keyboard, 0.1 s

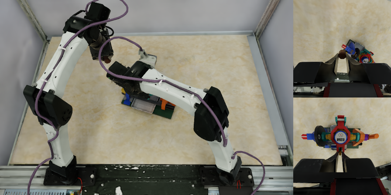R -39 796 473, 21 79 58, 95 -2 -32, 12. L -189 714 587, -1 87 49, 98 -9 18, 26. Camera 953, -3 87 49, 100 4 0

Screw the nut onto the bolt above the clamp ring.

R> x4 L> x26
